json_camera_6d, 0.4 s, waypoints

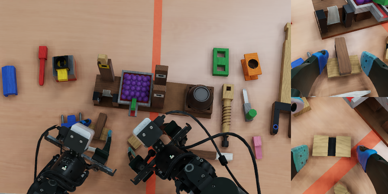R -5 96 912, -51 -28 82, 70 -68 21, 63. L -104 71 905, 42 -62 66, 88 45 -14, 46. Camera 914, 0 -29 -96
{"right": {"position": [-0.005, 0.096, 0.912], "rotation": [-0.497, -0.679, -0.540, 0.704, -0.679, 0.207], "gripper": 0.063}, "left": {"position": [-0.104, 0.071, 0.905], "rotation": [0.212, -0.639, -0.739, 0.880, 0.454, -0.140], "gripper": 0.046}}

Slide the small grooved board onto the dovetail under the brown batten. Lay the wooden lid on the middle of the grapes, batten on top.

{"right": {"position": [-0.007, 0.092, 0.914], "rotation": [-0.504, -0.667, -0.549, 0.694, -0.691, 0.202], "gripper": 0.010}, "left": {"position": [-0.103, 0.071, 0.910], "rotation": [0.210, -0.640, -0.739, 0.884, 0.447, -0.136], "gripper": 0.000}}
